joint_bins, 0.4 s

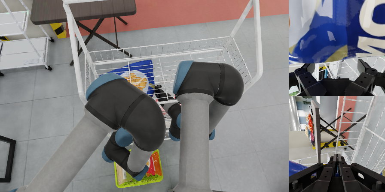R joints -194 -6 107 -257 -56 77, 623 -127 730, 87 35 -34, -33 -11 -94, 1. L joints -226 -13 119 -236 -41 47, 571 114 724, 84 21 -50, -48 -14 -86, 85. Camera 152 1 1651, 42 -7 -91, -15 -99 1

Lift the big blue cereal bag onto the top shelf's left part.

128 125 136 129 126 126 1 127 124 135 132 124 123 254
